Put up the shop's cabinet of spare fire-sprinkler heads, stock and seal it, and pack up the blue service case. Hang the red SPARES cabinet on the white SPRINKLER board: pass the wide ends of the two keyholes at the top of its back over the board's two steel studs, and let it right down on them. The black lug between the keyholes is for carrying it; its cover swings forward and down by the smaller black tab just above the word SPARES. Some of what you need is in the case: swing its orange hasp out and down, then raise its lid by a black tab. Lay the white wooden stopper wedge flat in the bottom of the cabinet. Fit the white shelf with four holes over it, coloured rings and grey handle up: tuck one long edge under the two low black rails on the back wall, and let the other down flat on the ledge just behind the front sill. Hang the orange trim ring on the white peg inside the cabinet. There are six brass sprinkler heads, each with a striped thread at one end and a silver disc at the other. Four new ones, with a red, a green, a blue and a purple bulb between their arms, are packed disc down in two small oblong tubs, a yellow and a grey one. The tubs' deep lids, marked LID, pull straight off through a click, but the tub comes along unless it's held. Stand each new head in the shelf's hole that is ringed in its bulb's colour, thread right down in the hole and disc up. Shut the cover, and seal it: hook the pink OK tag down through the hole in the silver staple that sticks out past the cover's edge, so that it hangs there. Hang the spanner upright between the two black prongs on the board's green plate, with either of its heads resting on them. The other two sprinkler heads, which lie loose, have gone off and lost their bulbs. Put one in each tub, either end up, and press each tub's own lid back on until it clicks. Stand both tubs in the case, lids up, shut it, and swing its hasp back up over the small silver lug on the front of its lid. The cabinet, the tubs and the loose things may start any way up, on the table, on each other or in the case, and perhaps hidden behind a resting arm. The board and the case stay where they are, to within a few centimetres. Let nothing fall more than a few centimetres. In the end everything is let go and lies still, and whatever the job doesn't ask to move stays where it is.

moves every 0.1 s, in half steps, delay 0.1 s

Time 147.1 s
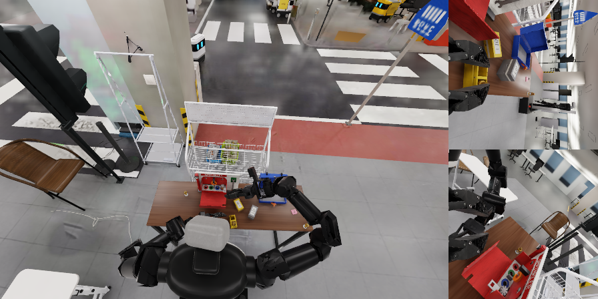C552 R504742354414550507541561567032e610708290 L509807337595527517518500402032e383765272

L507530482500506498500
L502510498
L503496504
L503496504
L503496504
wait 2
L519504504
L538508506
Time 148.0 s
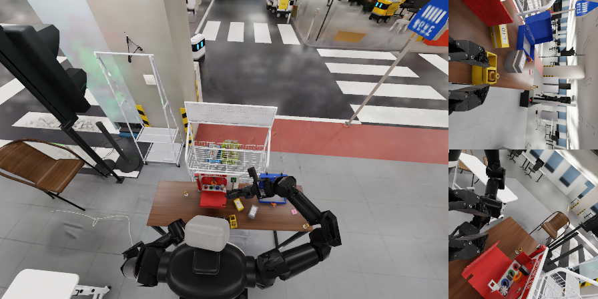C552 R504742354414550507541561567032e610708290 L511814333596526513514500401032e386767272

L544510503
L535512503
L527510504
L523508503
L513506503
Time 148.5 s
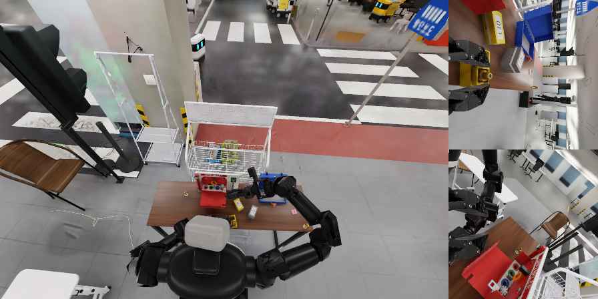C552 R504742354414550507541561567032e610708290 L519815334596526513514500401032e393771273

L504504499
hold
hold
hold
L500502500502500500468
L500502500502500500468
